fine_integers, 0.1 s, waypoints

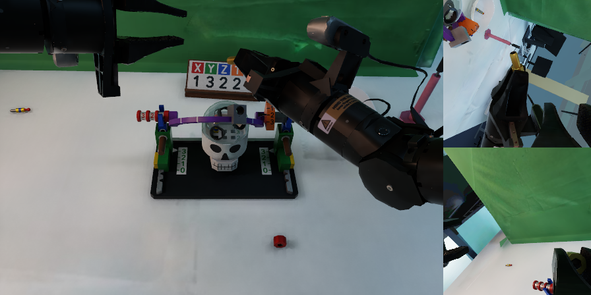R 415 -12 259, 78 62 -3, 52 -68 -51, 16. L 386 86 323, 46 -85 -26, 43 -5 90, 21. Camera 17 30 537, 67 -1 -75, 1 -100 3
41467,-1174,25948,-18114,-1195,-14528,1560,38645,8561,32273,16736,7619,957,2091

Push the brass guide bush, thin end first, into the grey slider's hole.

40658,-2008,24572,-19121,-2157,-15341,0,38651,8540,32277,16865,7614,1015,2111
